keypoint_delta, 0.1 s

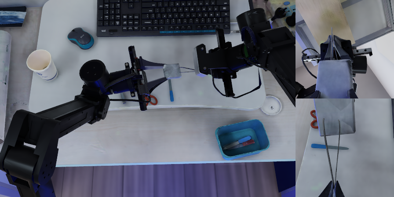R 87 747 411, -69 71 14, -9 -28 96, 5. L -7 720 394, 99 -5 16, -17 -32 93, 29. Camera 864, -7 91 41, 100 8 0

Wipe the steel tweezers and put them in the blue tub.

R500496500498496505499498496 L508500503505509470495491523
